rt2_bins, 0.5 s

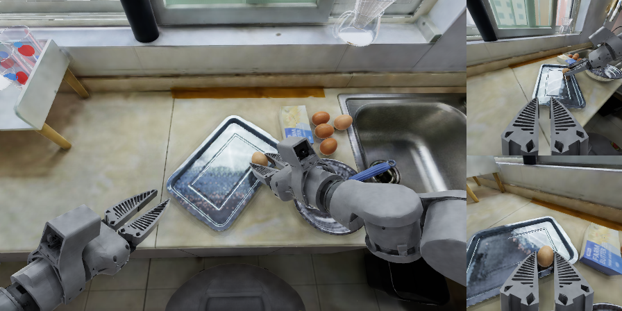R 574 -76 26, 60 38 -71, 54 -84 0, 41. L 459 164 87, 69 -45 -57, -55 -84 0, 29. Base. Camera 322 4 560, 46 -1 -89, -2 -100 0

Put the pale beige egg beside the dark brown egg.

0 127 126 162 128 129 128 175 128 128 128 128 128 128 190 128 128 128
